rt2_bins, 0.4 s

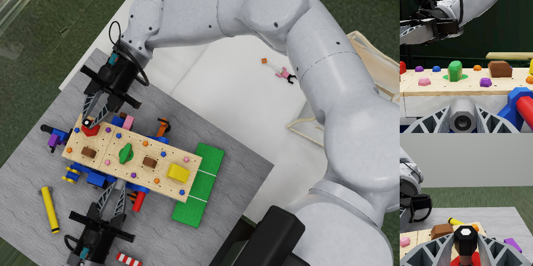R 455 -56 286, 2 97 -26, 100 -2 -2, 18. L 334 19 224, 25 -97 1, -97 -25 0, 20. Camera 124 22 1240, 13 -19 -97, -83 -56 0

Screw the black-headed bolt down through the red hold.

0 128 128 125 128 128 128 255 128 128 128 128 128 128 255
